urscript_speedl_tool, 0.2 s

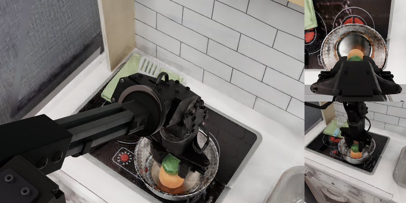R 30 529 284, 2 100 6, 80 1 -59, 28. Camera 582, 0 81 59, 100 0 0

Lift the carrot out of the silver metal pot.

speedl(in_tool([0.048, -0.013, -0.102, 0.00, 0.04, 0.00]), a=5)
rq_move(255)
